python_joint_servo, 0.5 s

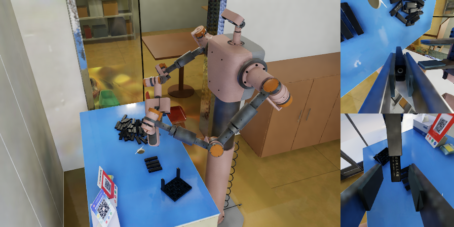R joints 145 -77 -141 -88 68 57 -9, 472 52 212, 28 81 -52, 90 -40 -15, 33. L joints -135 -88 122 -74 -73 102 -29, 494 110 201, -34 -63 -69, -15 -69 71, 10. Camera 825 1243 1141, -28 -78 -56, -94 34 0
right.servo_j([2.527, -1.345, -2.457, -1.530, 1.190, 0.997, -0.149])
right.gripper.move(0.033)
left.servo_j([-2.348, -1.528, 2.128, -1.291, -1.266, 1.784, -0.510])
left.gripper.move(0.010)

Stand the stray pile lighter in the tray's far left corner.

right.servo_j([2.551, -1.410, -2.431, -1.409, 1.062, 1.186, -0.153])
right.gripper.move(0.032)
left.servo_j([-2.349, -1.526, 2.131, -1.291, -1.269, 1.782, -0.511])
left.gripper.move(0.000)
